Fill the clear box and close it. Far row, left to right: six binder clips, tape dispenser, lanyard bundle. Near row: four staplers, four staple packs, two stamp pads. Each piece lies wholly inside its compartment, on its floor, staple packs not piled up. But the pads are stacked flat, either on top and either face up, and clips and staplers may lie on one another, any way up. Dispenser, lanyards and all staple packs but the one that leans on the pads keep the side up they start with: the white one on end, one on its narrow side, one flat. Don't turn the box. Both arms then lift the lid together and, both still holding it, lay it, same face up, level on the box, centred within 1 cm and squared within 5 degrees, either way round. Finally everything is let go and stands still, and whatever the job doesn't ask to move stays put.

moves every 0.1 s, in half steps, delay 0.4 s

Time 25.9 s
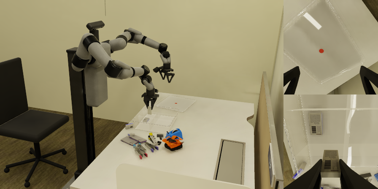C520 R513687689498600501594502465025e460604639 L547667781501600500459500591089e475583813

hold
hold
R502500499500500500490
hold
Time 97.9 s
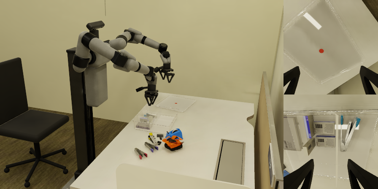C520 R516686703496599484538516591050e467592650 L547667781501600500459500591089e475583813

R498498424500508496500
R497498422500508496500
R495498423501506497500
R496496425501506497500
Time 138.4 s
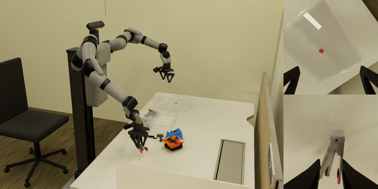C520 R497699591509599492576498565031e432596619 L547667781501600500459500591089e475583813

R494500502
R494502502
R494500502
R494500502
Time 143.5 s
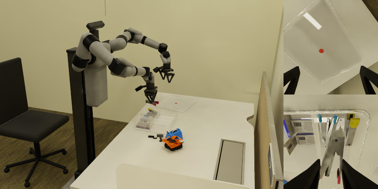C520 R518685715510599496536500593031e465602646 L547667781501600500459500591089e475583813

R505512507
R504512505
R504512505
R505510507
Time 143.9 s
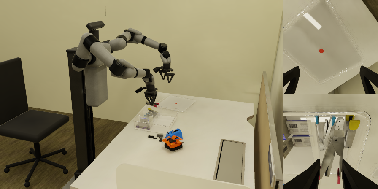C520 R518688716510599496535500594031e466604647 L547667781501600500459500591089e475583813

R502512506
R502508506
R504504505
R506502504
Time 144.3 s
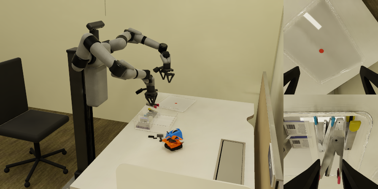C520 R519690716511599496535500593031e466605648 L547667781501600500459500591089e475583813

R506500504
R504500505
R504500505
R503500503
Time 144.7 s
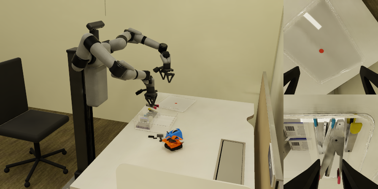C520 R518692716510599496535500594031e466606648 L547667781501600500459500591089e475583813

hold
hold
hold
hold
R501520502
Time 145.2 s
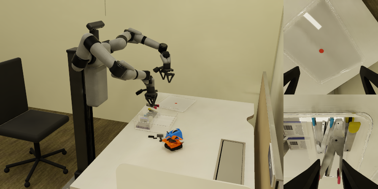C520 R519692716512599497535499594031e466607649 L547667781501600500459500591089e475583813

R499538503
R494550502
R496548501
R499536503
R497526503
R500512504500498500514
R501502502500498500506
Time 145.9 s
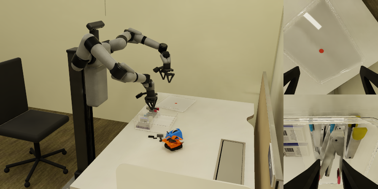C520 R519699716512599497535499594031e466610650 L547667781501600500459500591089e475583813

R500482500
R500466500
R500444500
R500432494
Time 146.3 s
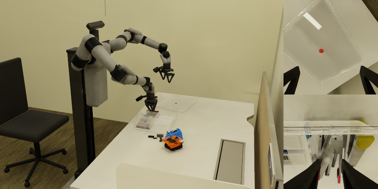C520 R519703717512599497534499594039e466612651 L547667781501600500459500591089e475583813

R505438483501510502500
R504450475503518501500
R503466461503522503500
R499474451503520503500
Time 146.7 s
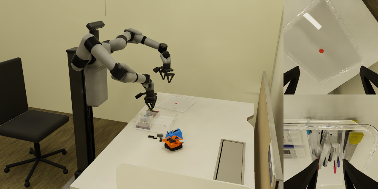C520 R518697718512599497533499595037e466610650 L547667781501600500459500591089e475583813

R502484437503524503500
R502492429503526503500
R502496425506528504500
R502496425506528504500
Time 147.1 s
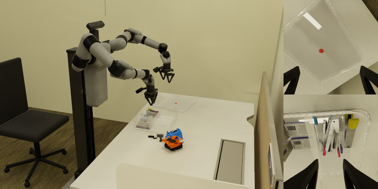C520 R518688714511599499541496591037e464605645 L547667781501600500459500591089e475583813

R502496425505528502500
R501496427506528504500
R501496427508528504500
R501496427508528504500
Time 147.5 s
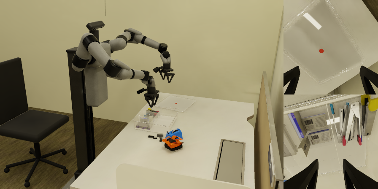C520 R519687701508600500555495583037e458602638 L547667781501600500459500591089e475583813

R496500427506528504500
R499498428506528504500
R502496429506528504500
R501498427506530504500
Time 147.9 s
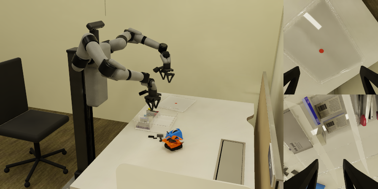C520 R519687685506600503571494570037e452600631 L547667781501600500459500591089e475583813

R501500423506530504500
R499500422504530505500
R500498423504528505500
R499498428507528506500
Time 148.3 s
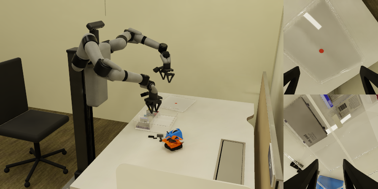C520 R519686672505600506582493557037e446599626 L547667781501600500459500591089e475583813

R500498425507528506500
R498500424505528507500
R495502429505526507500
R497502433505526507500
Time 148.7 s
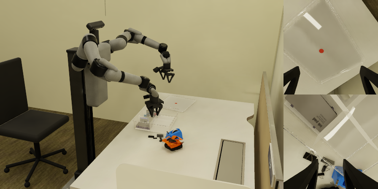C520 R520687658503600508591494540037e442598623 L547667781501600500459500591089e475583813

R495502457502516506500
R495508470502512506500
R496516472504514505500
R497512480503512503500
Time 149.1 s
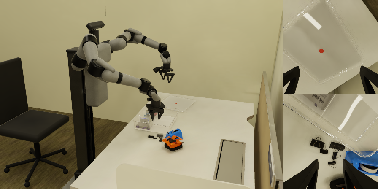C520 R521687646502599510597496525037e440598622 L547667781501600500459500591089e475583813

R497518491503508503500
R499520496503508503500
R499522498503510503500
R502516499503508501500
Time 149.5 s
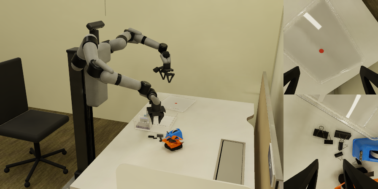C520 R520689638500599511599498516037e439599621 L547667781501600500459500591089e475583813

R504510500
R504508500
R503508501
R502508499
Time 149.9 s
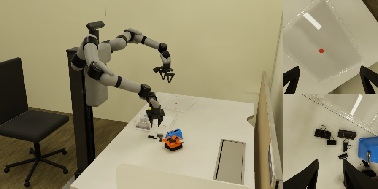C520 R519694637498599512599500512037e439601622 L547667781501600500459500591089e475583813

R504508500
R504508499
R504504499
hold
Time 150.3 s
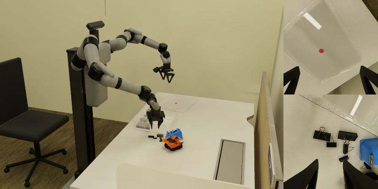C520 R519696637498599513599500511037e440603622 L547667781501600500459500591089e475583813

R503498497
R503496497
R503496497
R504498499
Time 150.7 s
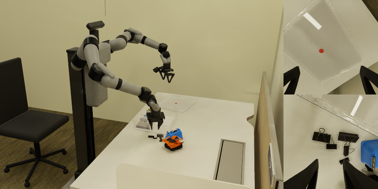C520 R519697637498599513599500510037e440604622 L547667781501600500459500591089e475583813

hold
hold
hold
hold
R499516498
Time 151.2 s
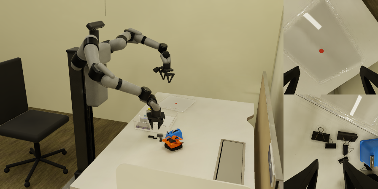C520 R520697637499599513599500510037e441605623 L547667781501600500459500591089e475583813

R499532498
R497546503
R496552508
R501546508
R500540506
R501528504
R500520504
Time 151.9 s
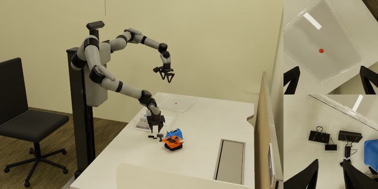C520 R520705636499599512600500509037e442608624 L547667781501600500459500591089e475583813

R501510504
R501506504
R503502503500500500479
R501500502500500500479
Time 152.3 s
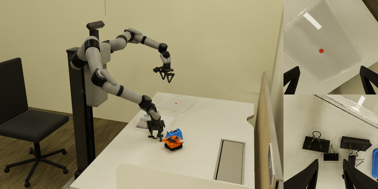C520 R519711636499599512600500509037e443612625 L547667781501600500459500591089e475583813

R501500502500500500489
R501500502500500500494
R501500502500500500494
R500500500500500500494
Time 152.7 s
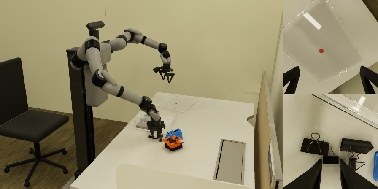C520 R520712637499599512600500510024e444613626 L547667781501600500459500591089e475583813

R499490503500500500504
R501480502
R500460500
R496448495
R495434493
R495426493
R496430495
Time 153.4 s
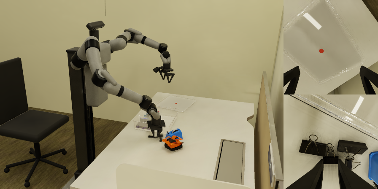C520 R521708638500599513599499510021e443611625 L547667781501600500459500591089e475583813

R494438496
R492468496
R493490498
R491502499
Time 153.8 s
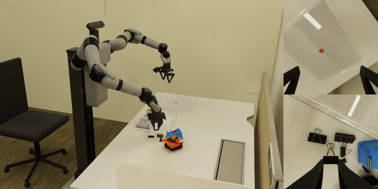C520 R521697638500599513599498510021e441605623 L547667781501600500459500591089e475583813

R491504499
R491504499
R494502500
R496502500
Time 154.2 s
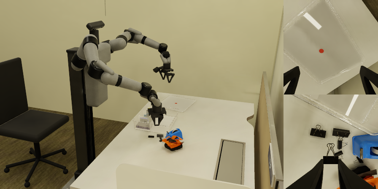C520 R522690637501599512599498510021e440600622 L547667781501600500459500591089e475583813

hold
hold
hold
R506492523500502500500
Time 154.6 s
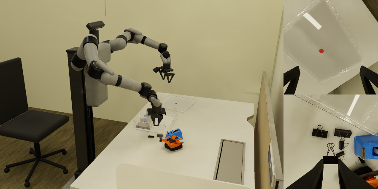C520 R521691637500599512600499510021e440600622 L547667781501600500459500591089e475583813

R515482546500506500500
R524476566502508499500
R534472575501508497500
R531482578501508497500
R528488577501508497500
R528492577499508498500
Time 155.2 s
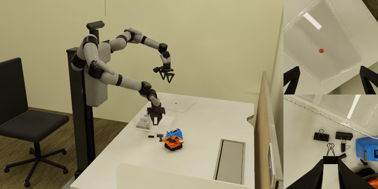C520 R521690641499599512600501505021e440600622 L547667781501600500459500591089e475583813

R531494578499508498500
R532494582501508497500
R532494580501508497500
R531496578501508497500
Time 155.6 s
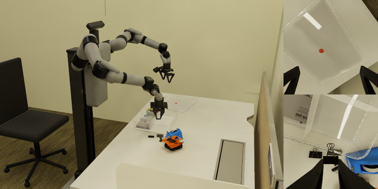C520 R526687654499599512600501497021e446601626 L547667781501600500459500591089e475583813

R529498579501508497500
R530500574501510497500
R530500574501510497500
R530500576501510497500
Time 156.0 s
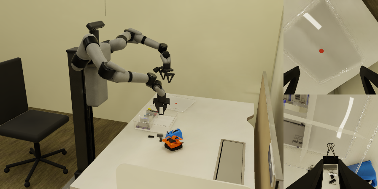C520 R531686669500599512600501490021e453604631 L547667781501600500459500591089e475583813

R533498577500510496500
R533496577500510496500
R535494577500510496500
R536492574500510496500
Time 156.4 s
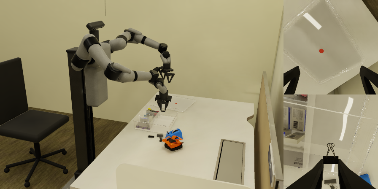C520 R535687684500599512598502482021e461608641 L547667781501600500459500591089e475583813

R536494574500510496500
R532500565500508494500
R526508554500506494500
R520522537499508496500
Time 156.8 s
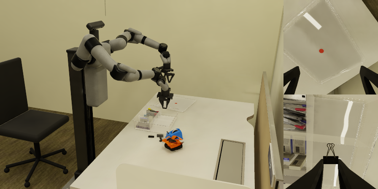C520 R539687698501599512596503474021e468611651 L547667781501600500459500591089e475583813

R518534525499508496500
R514548514500506496500
R510556509
R508540504
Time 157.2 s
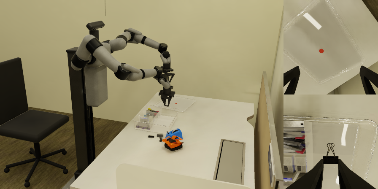C520 R543689708502599512595502469021e472614661 L547667781501600500459500591089e475583813

R508532504
R512526504
R510528505
R507526502
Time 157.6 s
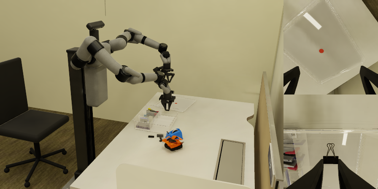C520 R543701709502599512594503465021e472619667 L547667781501600500459500591089e475583813

R511514500
R510510505
R511508502
R509508501
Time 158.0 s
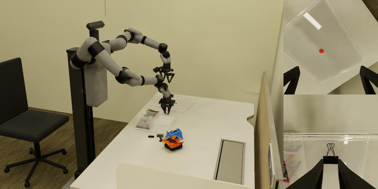C520 R544706710503599512594502465021e472622669 L547667781501600500459500591089e475583813

R509508501
R511506502
R511506502
R511506502
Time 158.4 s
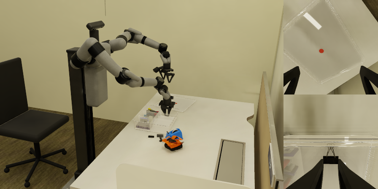C520 R544709710503599512594502465021e472623670 L547667781501600500459500591089e475583813

R511502500
R509498501
R511496500
R511496500
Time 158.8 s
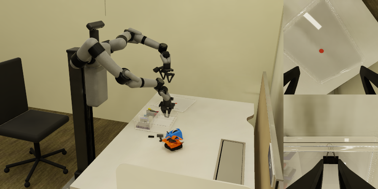C520 R544711710503599512594502465021e472624671 L547667781501600500459500591089e475583813

R511496500
R509496501
R507498502
R504498500
hold
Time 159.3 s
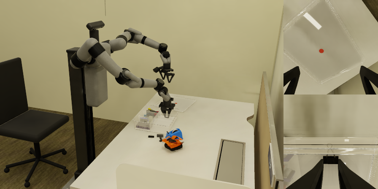C520 R544711710503599512594502465021e472624672 L547667781501600500459500591089e475583813

hold
hold
R500500500498500501514
R500500500500500500506
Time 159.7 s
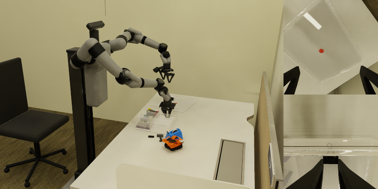C520 R545711710504599512594500466021e472624672 L547667781501600500459500591089e475583813

hold
hold
hold
hold
hold
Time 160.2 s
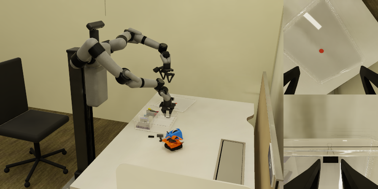C520 R545711710504599512594500466028e472624672 L547667781501600500459500591089e475583813

R500482500
R500464500
R499444498
R496436495
R497432492
R497432491
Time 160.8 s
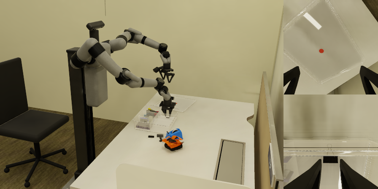C520 R546708711505599513594499466027e472624671 L547667781501600500459500591089e475583813

R492446484499498503522
R488458479499498503522
R482474462497498503513
R476484453498496505500
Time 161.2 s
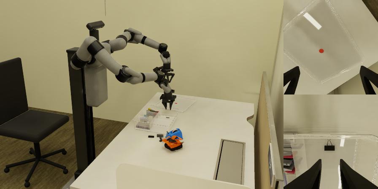C520 R546693711506599513594499466027e472618665 L547667781501600500459500591089e475583813

R471496438
R468502431499496503500
R462506427499494503500
R464506426499494503500
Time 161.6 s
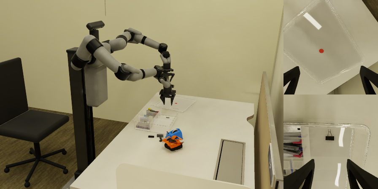C520 R544686708506599513595499468048e471614660 L547667781501600500459500591089e475583813

R466504425499494503500
R465504428
R463504428499496503500
R463504428499494503500
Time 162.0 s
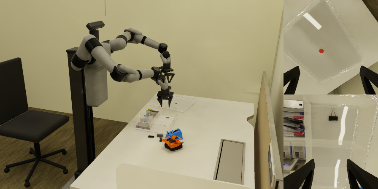C520 R539686696505599512596499472048e466612648 L547667781501600500459500591089e475583813

R465504428499494503500
R465504428499494503500
R463504428501494502500
R463502428501494502500
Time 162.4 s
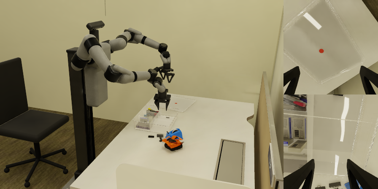C520 R533686682504599512597499476048e458610638 L547667781501600500459500591089e475583813

R463502428499496503500
R465502428499496503500
R466500431501494502500
R466500430
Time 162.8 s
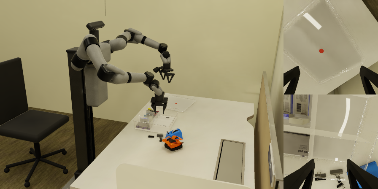C520 R527686669504599513598499481048e450606629 L547667781501600500459500591089e475583813

R466502431499496503500
R468502437501496502500
R481500460
R485510465501500502500
